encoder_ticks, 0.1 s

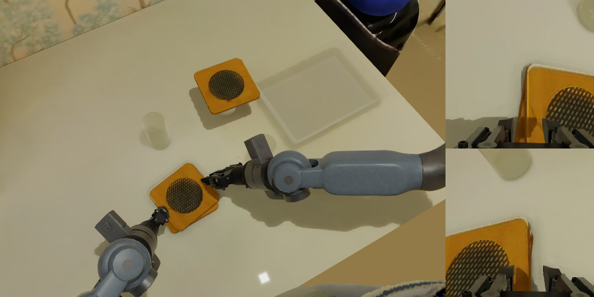R joints -15 45 -51 105 102 -15 32, 457 -5 25, 44 50 -74, 27 -86 -42, 31. L joints 44 -34 20 -119 -115 7 -53, 412 145 27, 48 -26 -84, 27 -87 42, 31. Camera 131 82 971, 38 -15 -91, -38 -93 0
1873,2558,1467,3248,3210,1877,2415,31,2543,1665,2278,691,742,2128,1448,31

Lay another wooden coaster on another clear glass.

1870,2572,1464,3248,3209,1882,2427,30,2536,1644,2285,697,749,2126,1434,30
